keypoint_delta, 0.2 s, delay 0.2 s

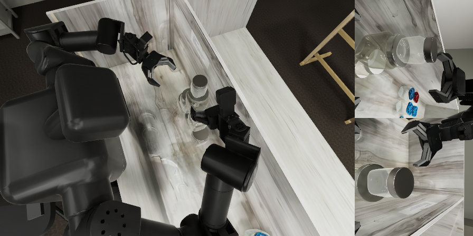R 102 579 291, -31 50 81, 93 0 36, 107. L -35 634 426, 75 34 -56, -60 0 -80, 98. Camera 1009, 0 93 36, 100 0 0

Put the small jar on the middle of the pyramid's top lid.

R500504457504499502496500498 L500500500497500496503500504
